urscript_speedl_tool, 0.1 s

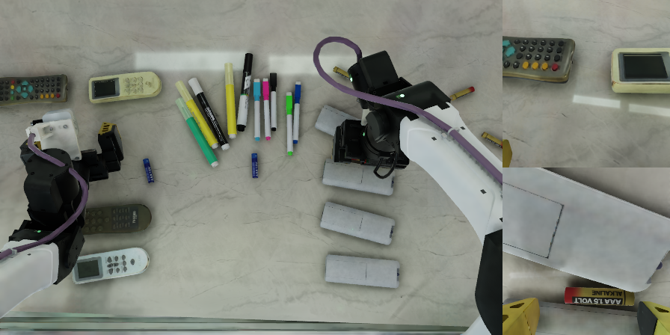R 181 819 186, -3 100 1, 100 3 -9, 58. L -307 797 218, -17 53 83, 98 4 17, 93. Camera 847, -1 98 20, 100 1 0

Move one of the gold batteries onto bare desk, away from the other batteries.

speedl(in_tool([0.000, 0.000, 0.000, 0.03, -0.02, 0.00]), a=5) # right
rq_move(95) # right
speedl(in_tool([0.000, 0.000, 0.000, 0.00, 0.00, 0.00]), a=5) # left
rq_move(0) # left
